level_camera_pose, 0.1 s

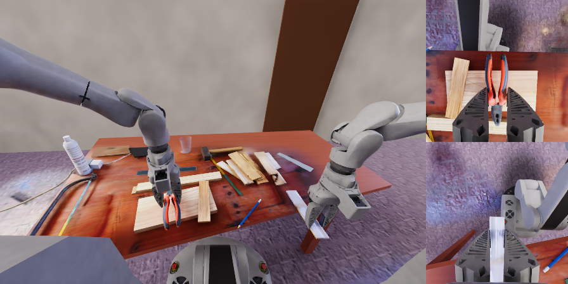R 360 532 330, -1 100 -5, -100 -1 -5, 39. L -167 500 401, 0 100 -1, -96 0 -27, 54. Base. Camera 562, 0 51 86, 100 1 0
R590633333499600495400499495039 L458625350500600499404500473054 B500500500

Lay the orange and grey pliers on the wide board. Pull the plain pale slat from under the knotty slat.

R590633333499600495400499495027 L459627350500600499404500473036
